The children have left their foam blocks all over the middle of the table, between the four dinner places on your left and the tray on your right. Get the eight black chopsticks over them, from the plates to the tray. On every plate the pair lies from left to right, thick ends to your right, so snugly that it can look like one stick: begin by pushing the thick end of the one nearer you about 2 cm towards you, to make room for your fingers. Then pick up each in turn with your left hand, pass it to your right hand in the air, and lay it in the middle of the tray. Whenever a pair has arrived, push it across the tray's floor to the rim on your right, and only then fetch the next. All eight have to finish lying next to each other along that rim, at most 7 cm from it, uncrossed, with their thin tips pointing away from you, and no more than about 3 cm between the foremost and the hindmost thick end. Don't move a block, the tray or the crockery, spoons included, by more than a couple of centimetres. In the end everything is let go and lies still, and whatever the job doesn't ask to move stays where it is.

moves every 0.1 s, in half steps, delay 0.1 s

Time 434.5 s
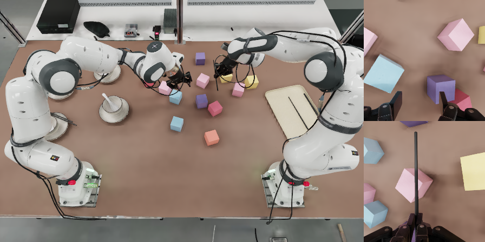C563 R553753447454589497589546502005e624630359 L504749424537593507591462518058e394636359

R572500462504490484494 L422490466500484506495
R582500458504490482494 L414490464500482506495
R566500466502492486494 L430490470500486504500
R570498464504490486494 L426488470500486504500
R572498464504490484494 L424488470498486506500
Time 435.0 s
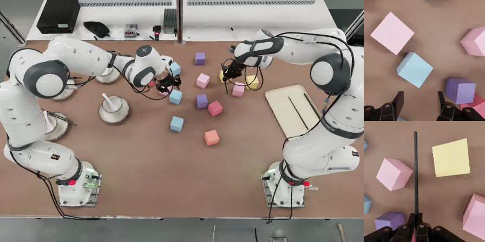C563 R566754442461592497592539504005e626625353 L489750420532594509590466527052e389628352

R582500460504490482494 L416490466498484506500
R566498466502490486494 L434488472500486504500
R568496466504490486494 L432488470500486504500
R572496466504490486494 L428486468500484504500
R582498462504490484494 L418488466500484506500
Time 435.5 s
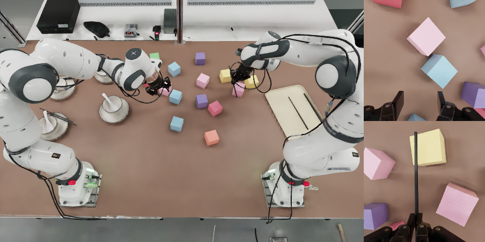C563 R578754437468595496594532507005e627621347 L474750416527596510589471536052e385622344

R566498468504490486494 L436486472500486504500
R568496466504490484494 L432486472500486504494
R570496466504490484494 L430486472500486504494
R580496464504488484494 L420488470500484504494
R566496470504490486494 L438486476500488504500
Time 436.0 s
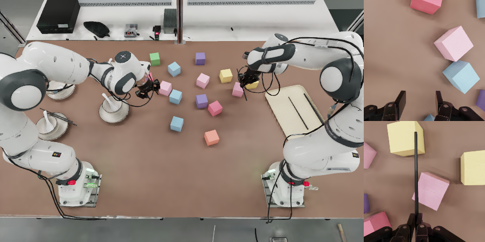C563 R591755431475597496596525510005e628618341 L460751411523597511585475546046e381618336

R568496470504490486494 L434486474502490504500
R572496468504490484494 L432484474500490504500
R580496466504488484494 L422486470500488504500
R564496472504490486494 L436486476500492504500
R568496472506490486494 L430484476500492506500
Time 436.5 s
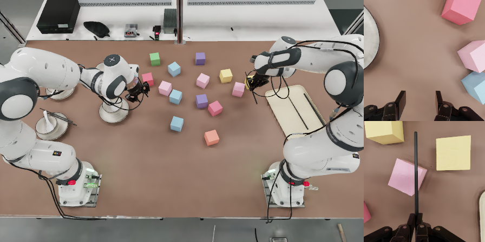C563 R605755426483598496598518512005e628616336 L445751407518598511580478556046e379614327

R570496470506490484494 L428484474500492506500
R580496468508488484494 L420486470498490506500
R564494476508490486494 L436486474498494504500
R566494476508490486494 L432484474498494506494
R570494476508490486494 L430484472496494506494
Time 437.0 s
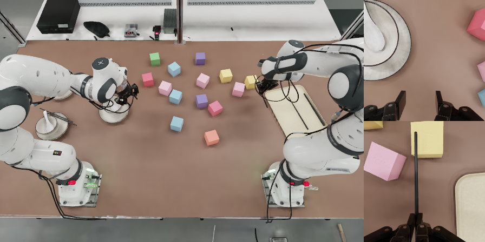C563 R618756420490599496598510515005e629614331 L431752403514598512575482564046e377612318

R580496474508488484494 L420484470496492506495
R564496480508488486494 L438484476496494504500
R566496478508488486494 L434484474496494504500
R568494478508488486494 L432484472496494504500
R578494474508488484494 L422484470496492504500
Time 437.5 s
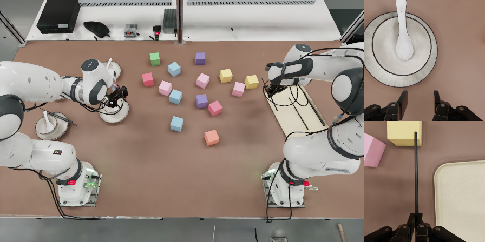C563 R630756414497600497598503518005e629613326 L416752399509599510569487571040e375612311

R564494480508490486494 L438484476498494502500
R566496478508490486494 L436482476496494502500
R568500478508488486494 L432482474496494502500
R578502474508488484494 L424484472494492502500
R562502482508490488494 L440484478496496502500
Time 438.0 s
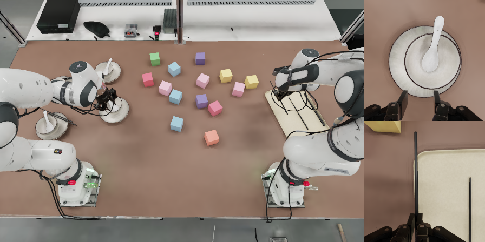C563 R643757409505600499598495520005e630612323 L402753395506600507562491578040e374611303

R562510482508490488494 L436484478496494502494
R562518482508490488494 L434484476496494502494
R568526478508490488494 L422484474496492504494
R552522484506494490494 L438484480
R548534488506496492494 L432484480498496504500
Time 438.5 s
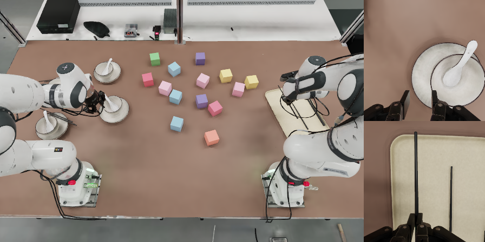C563 R656760403512599501596488523005e632612322 L388753390504600504554495584034e373612298

R546546492506496492494 L426484478496496504500
R552560492506496492494 L414484476494494506500
R538558496 L430484482496498506500
R534562498 L428484482496498506500
R532562500504498500494 L424484480496496506500
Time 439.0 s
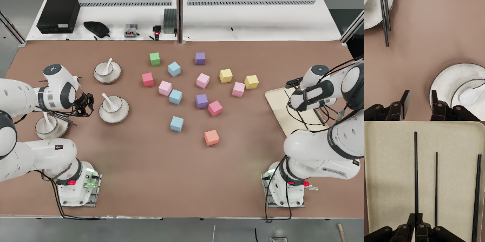C563 R667766398518598503595481524005e636613325 L374753386502600501546498589034e374612293

R538562502504498498494 L414486478494494506500
R530552506 L430484482496498504500
R520548514 L434494484498502504495
R510540522 L442500486498504504495
R504536524 L444504488498506504500
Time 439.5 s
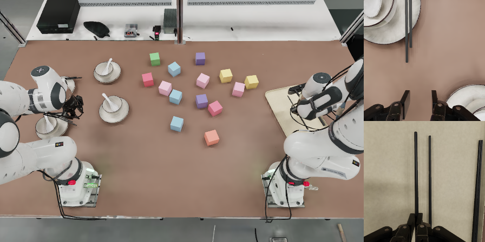C563 R673773395520598503595480524005e642615331 L361754382500600498538502592031e375613292

R500534524504496500494 L448504492500506502500
R498532522 L456504498500508502500
R496528522 L468502504502508502500
R492526522 L474504506502510502500
R490524524 L478506508500510502500
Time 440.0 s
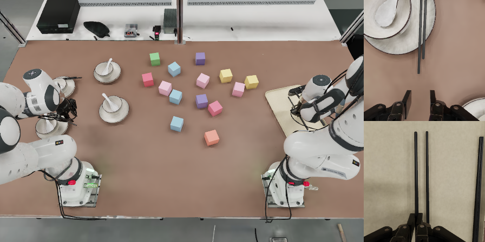C563 R675776394521598504595479523005e645617334 L353756379500600497536503593029e375613293

R488524524 L478508508500510502500
R488524524 L476510508500510502500
R488524524 L476512510500512502500
R490524524 L478514508500512502500
R490524522 L482512510500510502500
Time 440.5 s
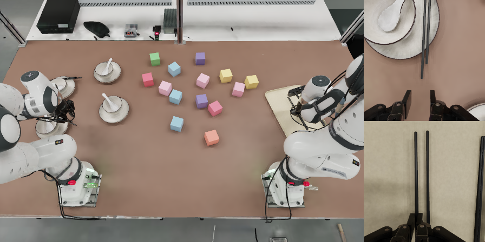C563 R675777395521598504595479523005e646617336 L350757378499600498536502593029e375613293

R490522522 L488508512498510500500
R488520522 L492506514498510500500
R488518522 L492504516498512500500
R488516522 L492502516500512500500
R488516522 L492502516500510502500e498496524
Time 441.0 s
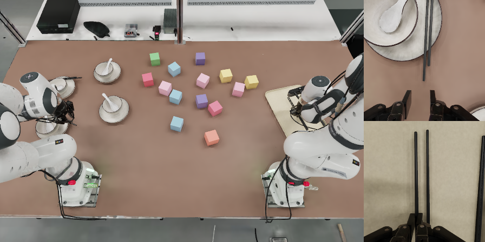C563 R675778395521598504595479523005e646618337 L349758377499600498536502593029e374612295

R490516518 L494502516500508500500
R494514514 L496500514
R498508508 L500500510
L502500506
hold
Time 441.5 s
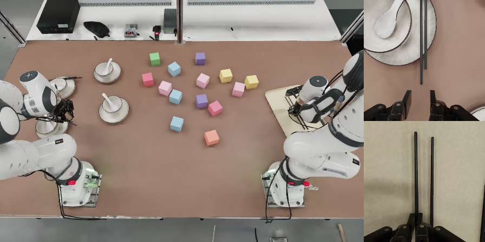C563 R674780398520598505595479525005e647620340 L348758379499600498540502592029e374612297

R500494498
R500494496
R500494496
R500494496
R500494496
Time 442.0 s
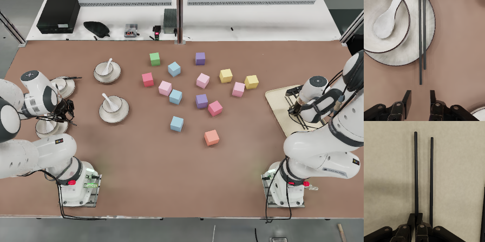C563 R674780398520598505595479525005e647620341 L348758379499600497541503591029e374612298

R498494498
R498494498
R498494496
R498494496
R498494496
R498494496
R498494496
R498496496
R500496496
R500498498
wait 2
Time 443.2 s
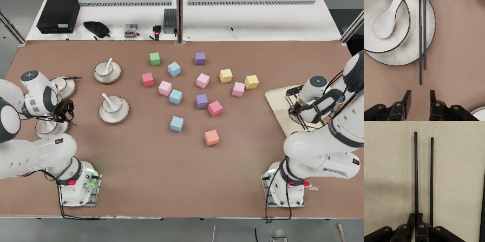C563 R674780397520598506595479525005e647619340 L348758379499600498540503592029e374612298

hold
R502502500498500500540
R502502500498500500540
R502502500498500500540
R502502500498500500540
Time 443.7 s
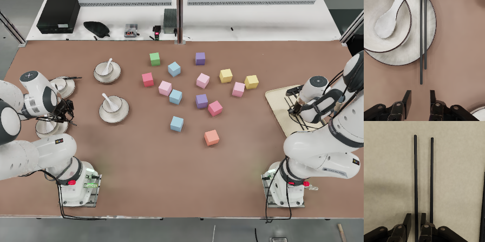C563 R674779397520598506595479525022e647619339 L348758379499600498540502592029e374612297

R502502500498500500537
R502502502500500500524
R500502502500500500513
hold
hold
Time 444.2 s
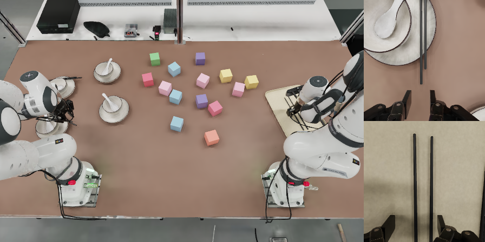C563 R674780397520598505595479525066e647619339 L348758379499600498540502592029e374612297

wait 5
R500508502
R500514502
R500516502
R500516502
R500516502
R500516502
R500516502
R502514504
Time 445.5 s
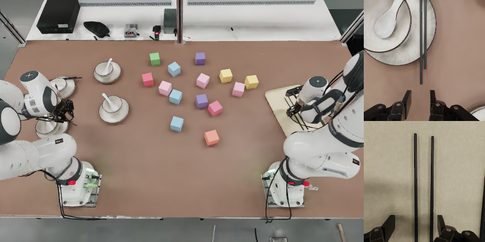C563 R674780397521598505594479525066e647619340 L348758379499600498540502592029e374612297

R502510506
R500506506
R498502504
hold
R496502498
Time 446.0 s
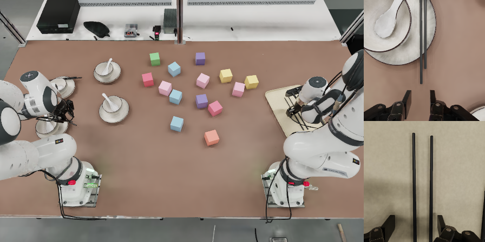C563 R674781398521598505595479525066e648620342 L348758379499600498540502592029e374612297

R496502498
R496502498
R506502502
R516502504
R524502508
R532502510
R538504510
R542504508
R544504504
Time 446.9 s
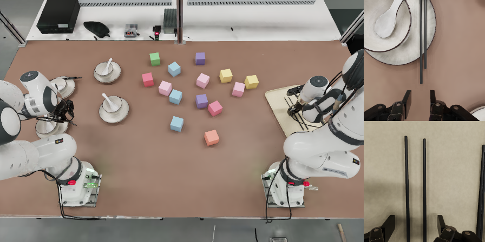C563 R677781400521598506594478524066e648621342 L348758379499600498540502592029e374612297

R544504504
R544504502
R542506504
R542506504
R540506504
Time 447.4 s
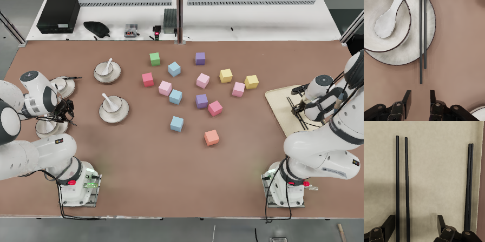C563 R684781401521597506594478524066e651622343 L348758379499600498540502592029e374612297

R540506504
R538506504
R538506504
R538506504
R538506504
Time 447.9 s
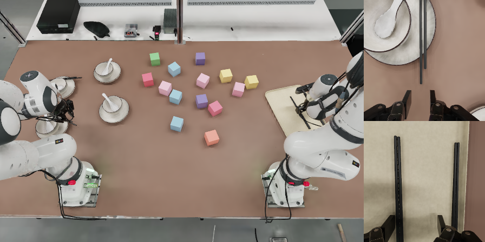C563 R690781403521597507594478524066e653623344 L348758379499600498540502592029e374612297

R538506504
R538506504
R538506502
R540506502
R540506502494500502500
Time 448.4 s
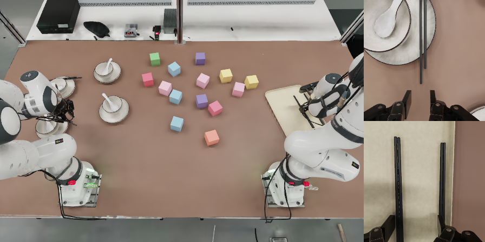C563 R696781405521597507594478524066e656624344 L348758379499600498540502592029e374612297

R540506502494500502500
R540506502494500502500
R538506502
R538506502
R538506500
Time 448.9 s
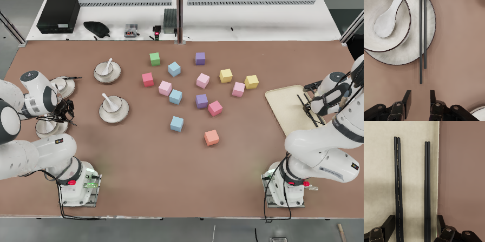C563 R702781406522597507594477524066e659626344 L348758379499600498540502592029e374612297

R534506500
R530506498
R526506498496498504500
R524506498496498504500
R520506496496500504500
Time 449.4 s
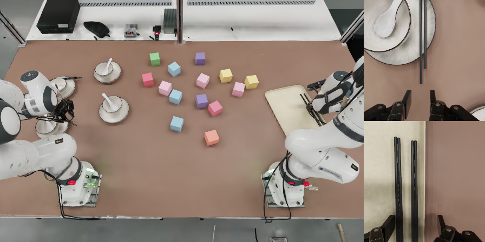C563 R707781407522597507594477524066e661627345 L348758379499600498540502592029e374612297

R520504496496500504500
R522504496496500504500
R518504496496498504500
R514504494496498504500
R510504492496500504500
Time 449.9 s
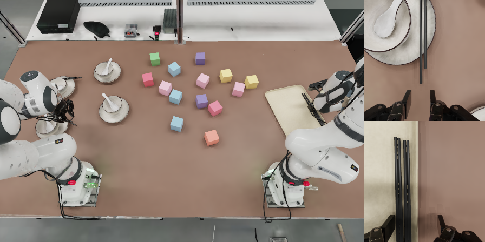C563 R710781408522597507594477524066e662627345 L348758379499600498540502592029e374612297

R506504492496500504500
R506504492496500504500
R506504492496500504500
R506504492496500504500
R506504492496500504500
R504492492496500504500 L496514500498500502500
R500480490496500504500 L494530500
R496466490496498504500 L488558500494498502500
R494452488496498504500 L482584500492498504500
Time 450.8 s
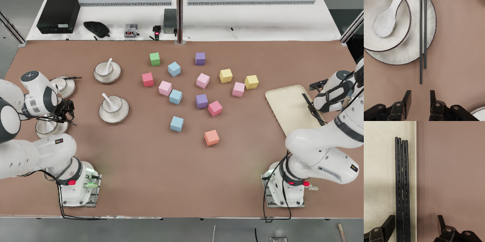C563 R710781408521597506595478524066e663627344 L348759379499600498539503592029e373612300

R496450488 L480578498492500504500
R486430482494498508500 L484578498492502504500
R476420476494498512500 L486568504494502502500
R472420472494498514500 L488550506
R470422464494498512500 L492542506
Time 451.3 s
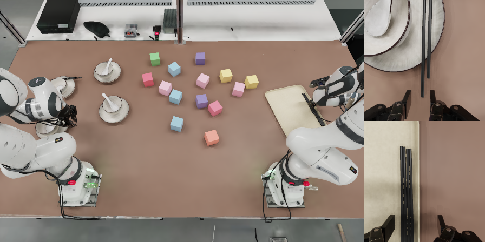C563 R707777410516599505596483523066e662625341 L346771378498600494537506593029e366612316

R470430460494498510500 L494536506
R474442460494496508500 L494526504
R480456464496496506500 L496516504
R486464466496496504500 L496508502
R490472468 L494504498502508504500
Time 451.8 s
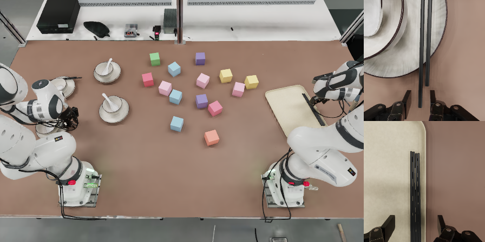C563 R704770409511599504596488524066e658621336 L346777379499600492537507593029e362613325

R492474470 L492500492502510504500
R492472472 L490500488502512504500
R492472472 L490500482502514502500
R496472476 L490500478502516502491
R498474484 L488500474502518502491
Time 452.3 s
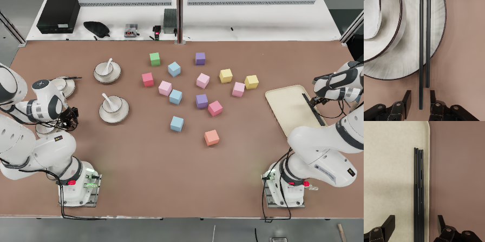C563 R703770407509600503597491524066e658621335 L345777378498600492539508592029e361613325

R500480492 L486500472502518502485
R500488498 L484498472504518502494
L486496476504516502494
R502504504 L486496480504512504500
R502506506 L488494484504510504500
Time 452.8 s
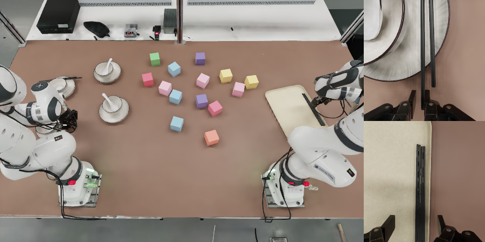C563 R703766405510599502596490525066e654618332 L344778376498600492544508589014e361613325

R502506506 L488492486504510504500
R502506506 L490492488504508504500
R502506506 L490492488504508504500
R502506506 L492492488502506504500
R502506506 L494492490502506502500
